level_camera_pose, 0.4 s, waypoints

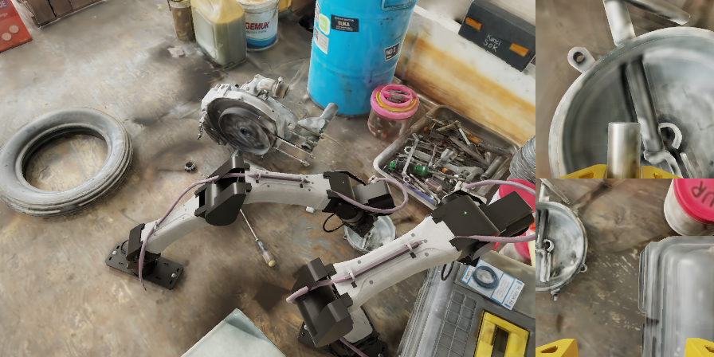R 354 720 382, 21 85 47, 90 2 -44, 46. L 248 913 541, 38 86 34, 65 1 -76, 13. Camera 983, 0 80 59, 100 0 0
R588680346521585547590502456046 L562728385538586534565501424013

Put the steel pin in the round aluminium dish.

R588680346521585547590502456047 L563728385539585534565501424000
